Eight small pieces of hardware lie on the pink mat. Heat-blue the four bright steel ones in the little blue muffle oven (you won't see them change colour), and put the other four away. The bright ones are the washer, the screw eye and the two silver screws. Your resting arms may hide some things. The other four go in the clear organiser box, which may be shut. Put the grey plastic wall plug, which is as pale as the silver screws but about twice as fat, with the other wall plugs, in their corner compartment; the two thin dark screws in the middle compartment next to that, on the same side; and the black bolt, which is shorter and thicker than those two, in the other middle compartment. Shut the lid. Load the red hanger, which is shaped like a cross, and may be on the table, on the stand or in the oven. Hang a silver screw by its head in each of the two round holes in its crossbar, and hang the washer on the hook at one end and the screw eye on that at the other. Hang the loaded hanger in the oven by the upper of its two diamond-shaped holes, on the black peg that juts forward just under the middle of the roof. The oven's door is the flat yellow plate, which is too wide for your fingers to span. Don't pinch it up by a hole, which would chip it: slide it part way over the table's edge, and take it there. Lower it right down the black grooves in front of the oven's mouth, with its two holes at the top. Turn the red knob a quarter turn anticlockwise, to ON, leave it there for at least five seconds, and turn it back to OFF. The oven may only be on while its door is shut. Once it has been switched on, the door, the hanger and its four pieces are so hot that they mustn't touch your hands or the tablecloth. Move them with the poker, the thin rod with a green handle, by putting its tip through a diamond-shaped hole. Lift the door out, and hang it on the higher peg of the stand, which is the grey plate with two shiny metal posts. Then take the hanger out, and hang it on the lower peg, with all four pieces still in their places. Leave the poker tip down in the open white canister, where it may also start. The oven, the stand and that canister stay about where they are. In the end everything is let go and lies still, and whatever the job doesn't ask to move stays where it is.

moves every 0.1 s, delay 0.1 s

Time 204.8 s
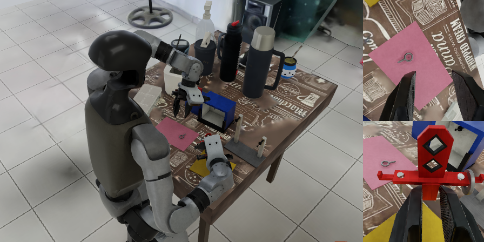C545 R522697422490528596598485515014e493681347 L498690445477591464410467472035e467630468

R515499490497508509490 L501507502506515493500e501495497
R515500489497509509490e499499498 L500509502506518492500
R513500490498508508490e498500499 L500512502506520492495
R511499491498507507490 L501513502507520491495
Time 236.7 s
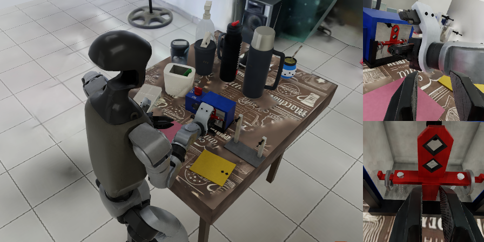C545 R529710464555536575581499441014e485692387 L492693444600502501502468405030e423671471

R502498504
R502498505
R502498505
R502499505
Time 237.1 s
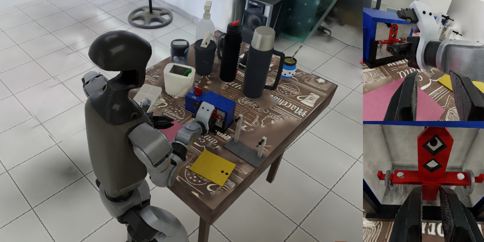C545 R530710465555536575581499441014e486692389 L492693444600502501502468405030e423671471

R502499505
R502501505
R502502504
R501501503
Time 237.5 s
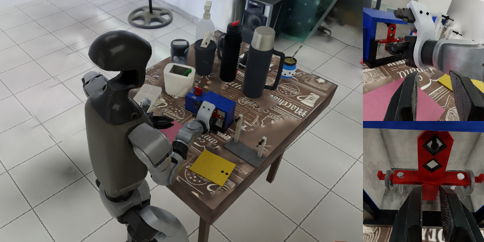C545 R531710466555536575581499442014e487691390 L492693444600502501502468405030e423671471

hold
hold
hold
R500500501500500501509
hold
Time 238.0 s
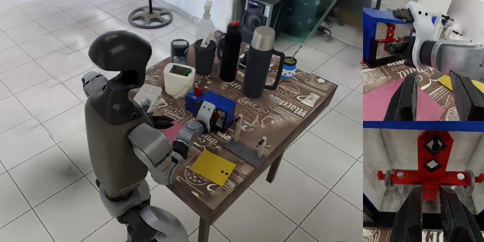C545 R531710467555536576581500442014e487691390 L492693444600502501502468405030e423671471

R500500500
hold
hold
R500500500500500500514
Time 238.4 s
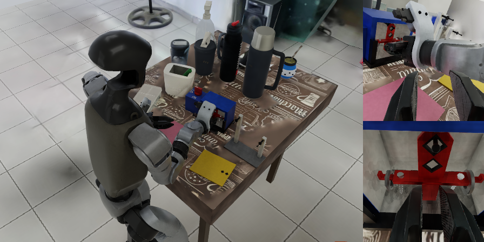C545 R531710467554536576581500442014e487691390 L492693444600502501502468405030e423671471

R500500500500500500510
hold
hold
hold
